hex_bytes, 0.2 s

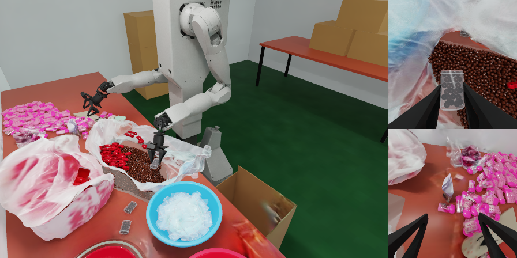R -711 776 1345, -69 65 -33, -55 -16 82, 89. L -201 836 912, -14 83 -54, -97 0 25, 37. Base. Camera 967, 0 56 83, 100 0 0

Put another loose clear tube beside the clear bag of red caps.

80080080080080080003A9FE95B8E177D7F78A9B4A800800800
